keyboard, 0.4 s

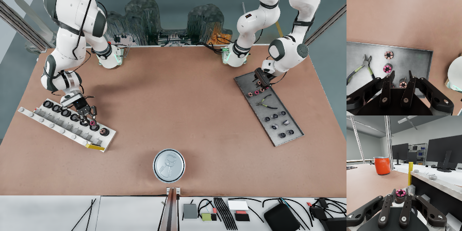R -539 821 247, 55 23 -80, -82 -1 -56, 36. L 601 871 556, -8 99 10, -42 -13 90, 48. Camera 943, -2 94 33, 100 2 0

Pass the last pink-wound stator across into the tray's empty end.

R> d108 r17 w22 q9 x36 L> a99 r19 s53 q10 l1
